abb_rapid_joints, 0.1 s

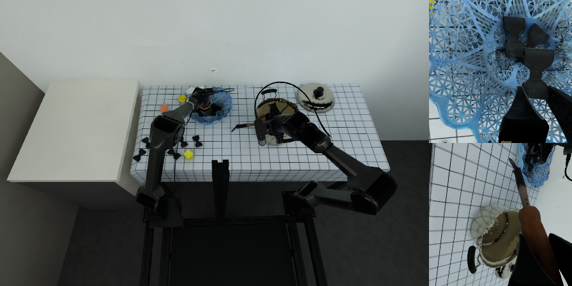R joints 38 66 -56 -17 50 -59, 257 -158 277, 56 17 -81, 78 21 58, 30. L joints -27 129 -98 3 46 -27, 458 72 58, 28 -13 -95, -6 -99 12, 32. Camera -197 43 1008, 46 1 -89, -3 -100 -2
T_ROB_R: MoveAbsJ [37.7,66.2,-55.5,-17.2,50.5,-58.8], vmax, fine, tool0;
T_ROB_R: g_MoveTo 29.7;
T_ROB_L: MoveAbsJ [-27.5,129.5,-98.0,3.2,45.8,-27.2], vmax, fine, tool0;
T_ROB_L: g_MoveTo 31.8;

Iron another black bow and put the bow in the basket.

T_ROB_R: MoveAbsJ [37.6,66.3,-55.7,-17.0,50.3,-58.9], vmax, fine, tool0;
T_ROB_R: g_MoveTo 0.0;
T_ROB_L: MoveAbsJ [-28.5,131.7,-98.3,6.2,43.1,-31.0], vmax, fine, tool0;
T_ROB_L: g_MoveTo 0.0;
